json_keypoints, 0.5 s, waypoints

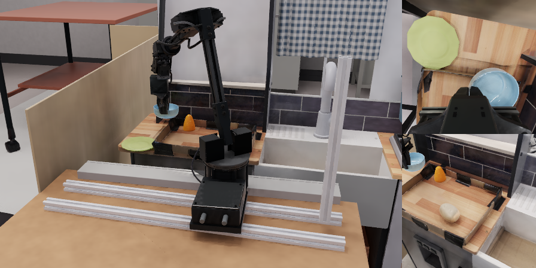R 295 216 83, 2 1 -100, 99 14 3, 4. Camera -806 -104 483, 91 18 -38, 19 -98 0
{"arm": {"points": [292.1, 214.3, 203.0, 283.3, 214.2, 82.8, 306.7, 217.4, 83.4]}}

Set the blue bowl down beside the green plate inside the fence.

{"arm": {"points": [298.5, 255.7, 178.3, 289.1, 255.2, 58.3, 309.0, 257.9, 58.4]}}
